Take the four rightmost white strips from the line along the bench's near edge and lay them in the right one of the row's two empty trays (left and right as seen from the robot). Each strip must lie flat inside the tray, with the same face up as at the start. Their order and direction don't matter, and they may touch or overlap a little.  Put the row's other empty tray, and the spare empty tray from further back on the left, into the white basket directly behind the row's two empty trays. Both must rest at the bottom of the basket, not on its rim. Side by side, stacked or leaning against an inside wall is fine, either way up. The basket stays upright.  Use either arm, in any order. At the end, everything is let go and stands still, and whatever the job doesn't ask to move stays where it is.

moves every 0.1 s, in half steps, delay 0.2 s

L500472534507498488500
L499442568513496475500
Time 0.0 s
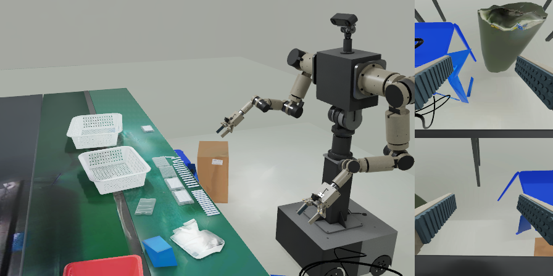C521 R516714821428565476469501595076e628680869 L600736616430565472464502593075e715683658 E500536

L491430578513496475500
L491430578513496475500
L491430576513496475500
L490430575513496475500
L489430577513496475500
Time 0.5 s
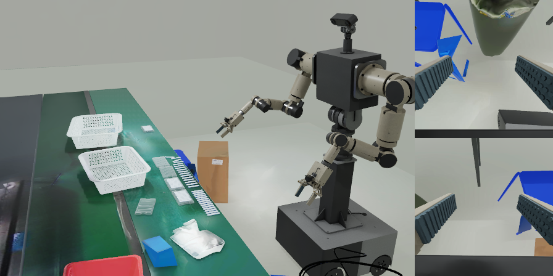C521 R515714820428565476469501595076e627680868 L601720636452585479460501592075e696680664 E500536

L491430578513496475500
L491432578513496475500
L493432578513496475500e409432511
L493432576513494475500e417428506
L493430570513494475500
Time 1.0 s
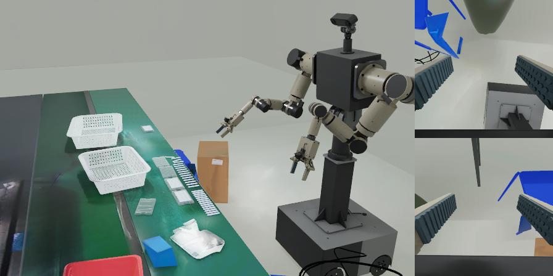C521 R516714821428565476469501595076e627680868 L601702659478597490456499590075e668665673 E500536

L494430574513496475500
L495432577513496475500
L495462543507498486500e467448498
L495490507e492490486
hold
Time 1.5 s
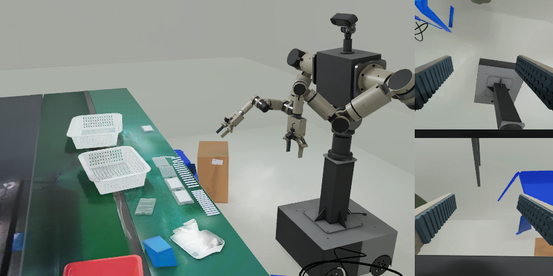C521 R516714821428565476469501595076e627680869 L599686677500600500452500588075e651646678 E500536

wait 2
B505501496
B510501492
B515501489
B518501488
B519502487
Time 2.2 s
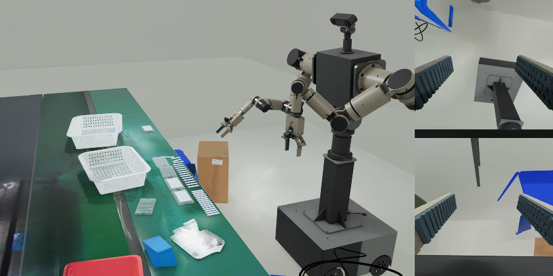C521 R515714822428565476470501595076e627680869 L597686677500600500453500588075e648645676 E500536

B519502487
B519502487
B519502486
B519502486
B519502486
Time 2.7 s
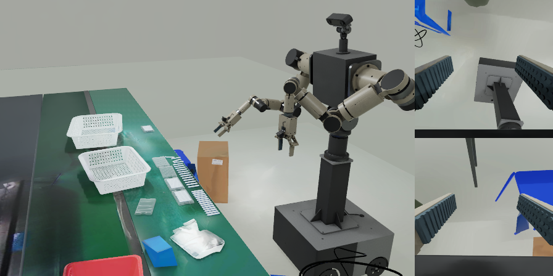C521 R511714825427565479473501596076e625680868 L589686677500600500456500590075e640645675 E500536

B519502486
B519502486
B519502486
B519502487
B519502487
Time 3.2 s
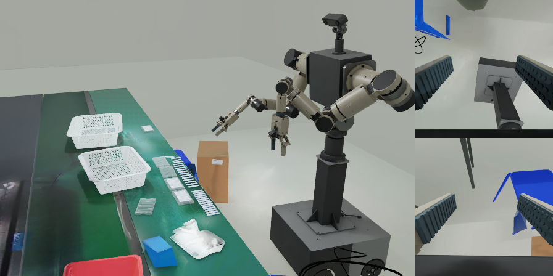C521 R507714829427565481476501597076e622680868 L580686678500600500459500591075e631645675 E500536

B520502487
B520502486
B520502486
B519501486
B519501486
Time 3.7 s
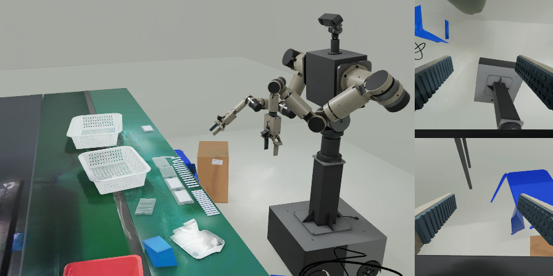C521 R503714832426565483479501598076e620680868 L572686679500600500462500592075e622645674 E500536

B519501486
B519501486
B519501486
B519500486
B519500487
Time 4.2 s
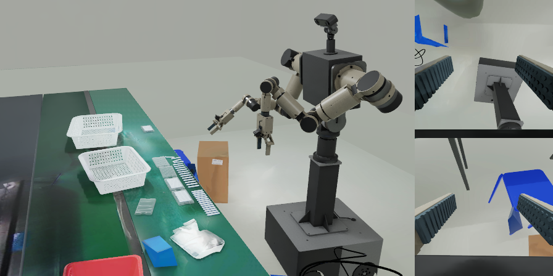C521 R500714835426565486482501598076e618680867 L563686681500600500465500594075e614645674 E500536

B519500487
B519500487
B520500486
B520500486
B520500486
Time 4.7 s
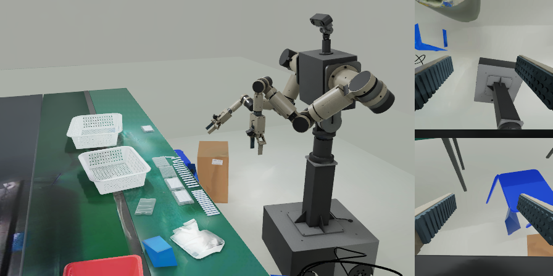C521 R497714839425565488485501599076e615680867 L555686683500600500468500595075e605645674 E500536

B519500487
B519501486
B519501486
B519501486
B519500486
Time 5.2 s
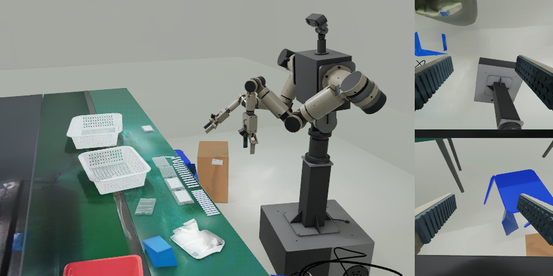C521 R494714843425565491489501599076e613680867 L547686685500600500471500596075e596645675 E500536

B519500487
B519500487
B520500487
B520500486
B520500486
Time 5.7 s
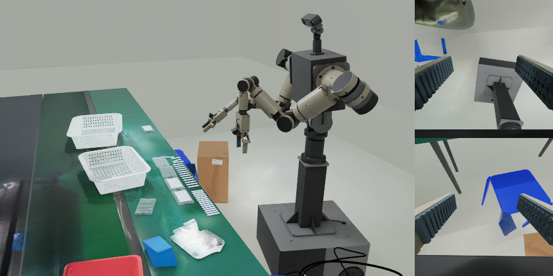C521 R490714847425565493492501600076e611680868 L539686687500600500474500597075e588645675 E500536

B519500486
B519500486
B519500486
B519501486
B520501487
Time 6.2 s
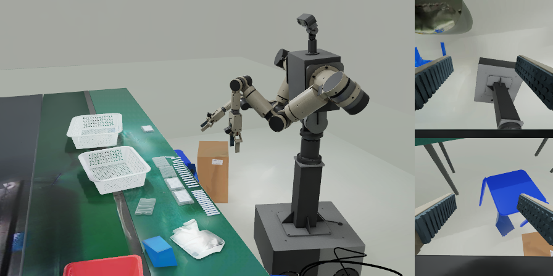C521 R488714851424565496495501600076e608680868 L530686690500600500477500597075e579645676 E500536

B520501487
B520500487
B520500486
B519500486
B519500486
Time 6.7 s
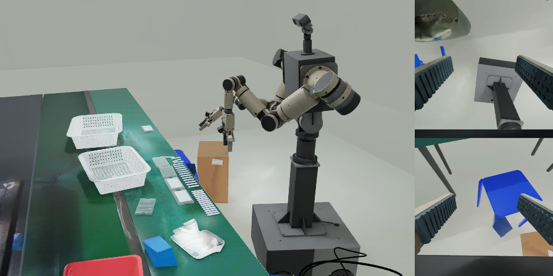C521 R485714855424565498498501600076e606680868 L522686693500600500480500598075e571645678 E500536

B519500486
B519500486
B520500486
B520501487
B520501487
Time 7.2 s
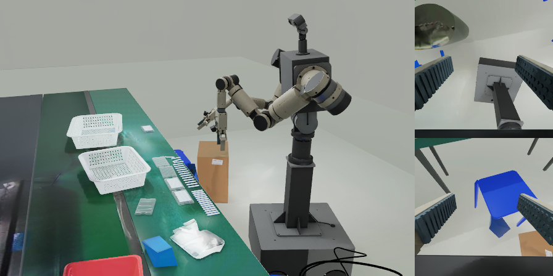C521 R482714860424565500502501600076e603680869 L514686696500600500484500599075e562645679 E500536

B519501487
B519500486
B519500486
B519500486
B520500486
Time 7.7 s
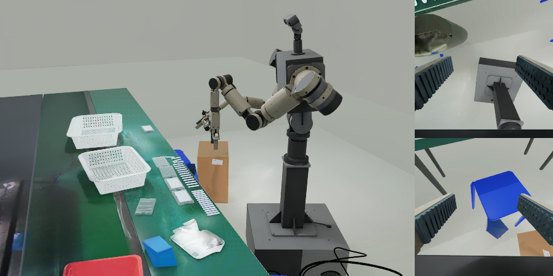C521 R479714864424565503505501600076e601680869 L506686699500600500487500599075e554645681 E500536

B520501486
B520501486
B520501487
B519500487
B519500487
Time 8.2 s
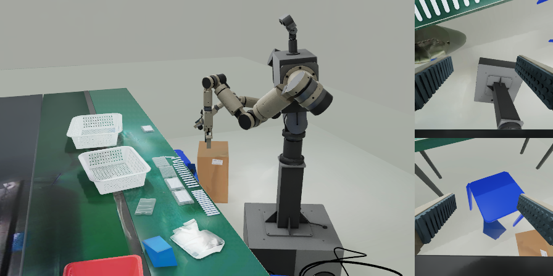C521 R477714869424565505508501600076e599680870 L499686703500600500490500600075e545645684 E500536

B519500486
B519501486
B520501486
B520501486
B520500486
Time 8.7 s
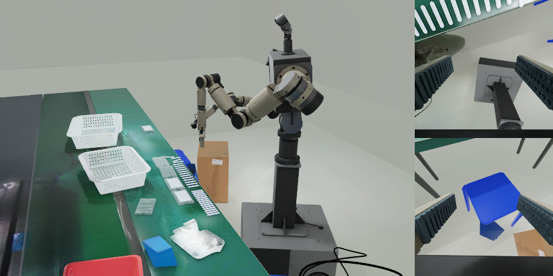C521 R475714873425565508511501599076e597680870 L491686707500600500493500600075e537645686 E500536

B520500486
B519500487
B519501487
B519501487
B519501486
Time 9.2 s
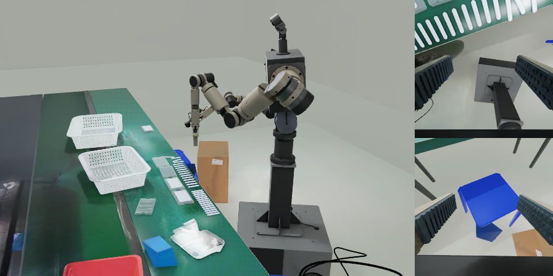C521 R473714878425565510515501599076e594680871 L483686711500600500496500600075e529645689 E500536

B520500486
B520500486
B520500486
B520501486
B519501486
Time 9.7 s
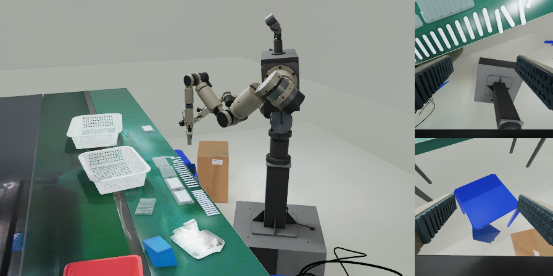C521 R471714883425565513518501598076e592680872 L476686716500600500500500600075e521645692 E500536

B519501487
B519501487
B520500487
B520500486
B520500486
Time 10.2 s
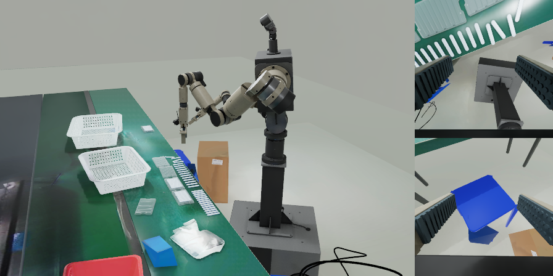C521 R469714887426565515521501598076e590680872 L469686720500600500503500600075e513645695 E500536

B520501486
B519501486
B519501487
B519501487
B520501486
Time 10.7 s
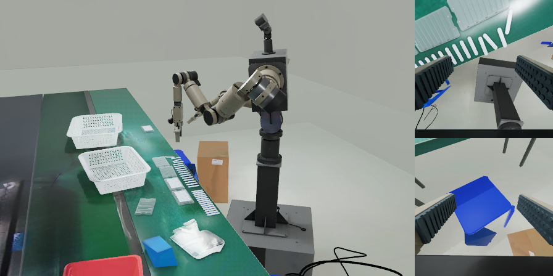C521 R467714892426565517524501597076e588680873 L462686725500600500506500600075e505645698 E500536

B520501486
B520501486
B520500486
B519500487
B519500487
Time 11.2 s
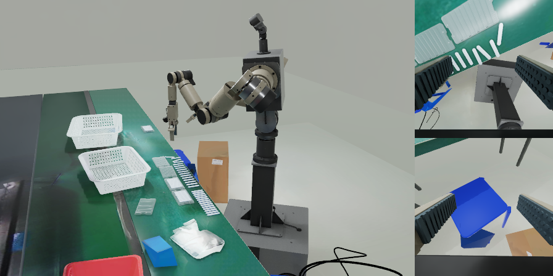C521 R466714897427565520527501596076e585680874 L455686730500600500509500600075e497645702 E500536

B519501487
B514501490
B510500494
B505500497
hold
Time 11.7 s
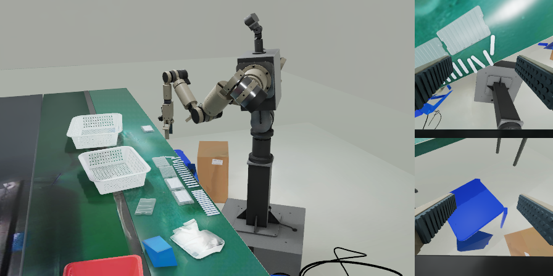C521 R464714901428565522530501595076e584680875 L449686735500600500512500599075e491645705 E500536

hold
hold
E751562
E751562
E705521
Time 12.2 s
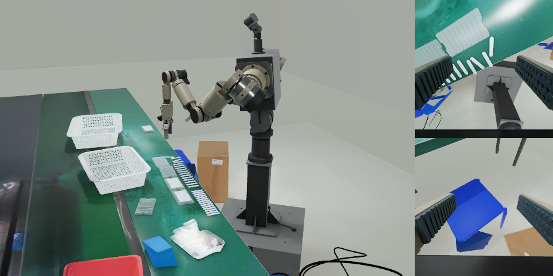C521 R464714902428565522530501595076e583680875 L449686735500600500512500599075e490645706 E510538

E635501
E563501
E514501
hold
hold
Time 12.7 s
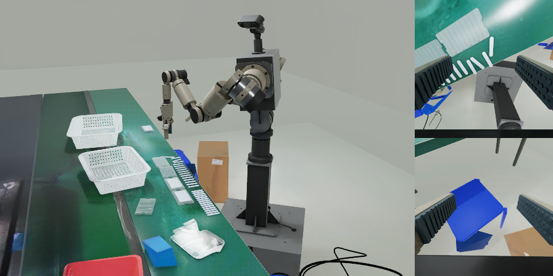C521 R464714902428565522530501595076e583680875 L449686735500600500512500599075e489645705 E550548

L495508504501500503500e496504492
L483530515501502506500e486514474
L479558524501504506500e476520454
L491580520e470524441
L510594510498500499500e473524437
L522588496497498493500e480520445
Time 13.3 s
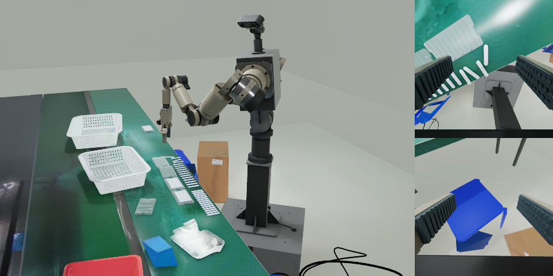C521 R464714902428565522530501595076e583680875 L446698741496600502514499599075e486648698 E550548

L520560489497496493500e488510468
L506522495e496504488
hold
hold
hold
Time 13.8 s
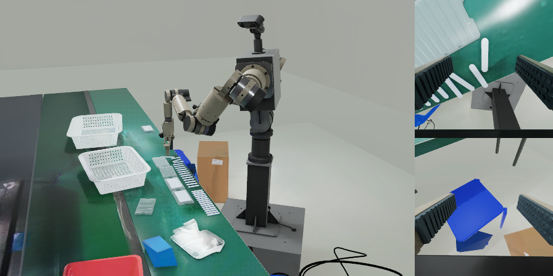C521 R464714902428565522530501595076e583680875 L449710740500600501512499599075e482651689 E550548

hold
L500502500500500500460
L499504502500500500460
L499502502500500500460
L500500500500502500466
L500500500500502500481
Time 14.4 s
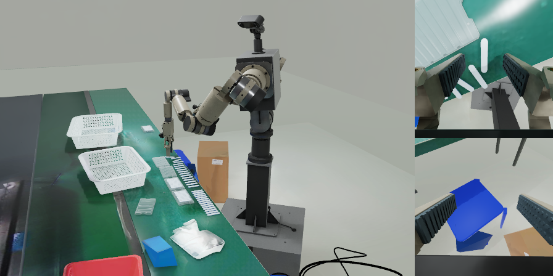C521 R464714902428565522530501595076e583680875 L449711740500600501512499599034e482651689 E550548

L500500500500500500491
L500508500
L500514500
L500514500
L500512500
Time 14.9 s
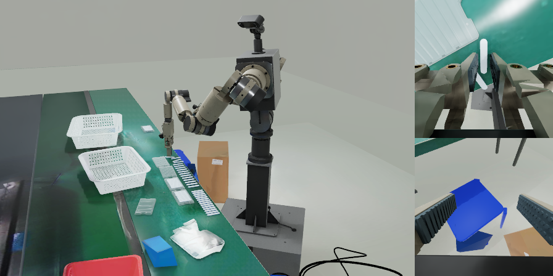C521 R464714902428565522530501595076e583680875 L449712740500600501512499599016e482651689 E550548

L501506498e490494490
L501504498e488492489
L497502498499500502493
L500500500499500502493
L500502500500500500495
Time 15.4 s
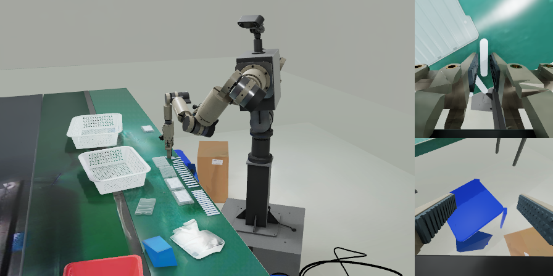C521 R464714902428565522530501595076e583680875 L449714740500600501513499599014e481651687 E550548

hold
hold
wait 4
L500494500
L500486500
L493478495500490500500
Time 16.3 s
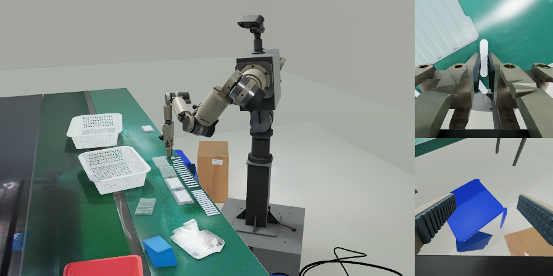C521 R464714902428565522530501595076e583680875 L449714740500600500513500599009e481651687 E550548

L485474490500478500500
L480472484500476500500
L476474481500478500500
L475474480499478502500
L473472479499476502500e482480488
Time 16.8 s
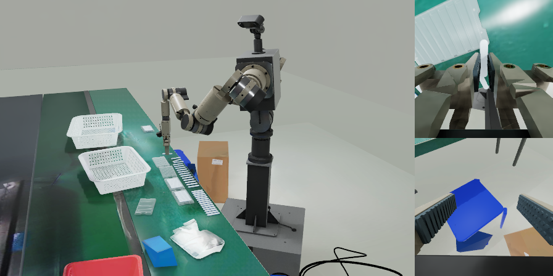C521 R464714902428565522530501595076e583680875 L445707737500600500495500600009e479649687 E550548

L484484489500486500500e486486488
L495498497
hold
hold
L491504492500494500500
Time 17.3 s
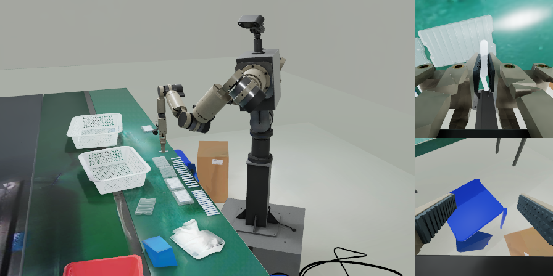C521 R464714902428565522530501595076e583680875 L441703734500600500484500599009e477646685 E550548

L483508486500488500500
L490506490500492500500
L491512492500492500500
L488520489500488500500
L490518490500490500500
L493518493500490500500
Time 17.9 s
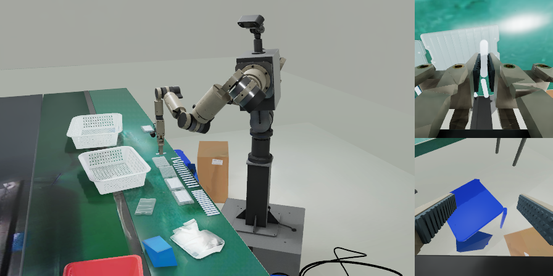C521 R464714902428565522530501595076e583680875 L438707731500600500474500597009e477647684 E550548

L495520494500488500500
L497514498500492500500
L498510499
L498510499
L499508497
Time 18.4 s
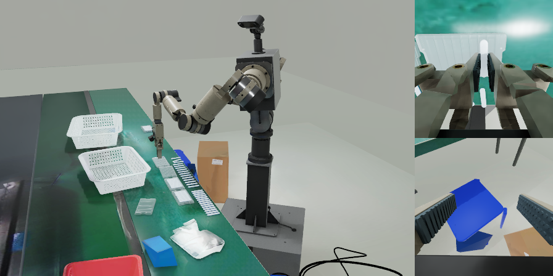C521 R464714902428565522530501595076e583680875 L436711730500600501467499594009e477648683 E550548

L501506498
L500502500499500502506
L500500500499500502506
hold
hold
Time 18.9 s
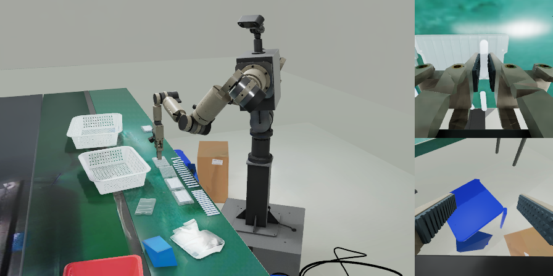C521 R464714902428565522530501595076e583680875 L436712730499600500467500594013e477648683 E550548

hold
hold
L500494500
L500486500
L519472508500492500500
L537462513500484500500
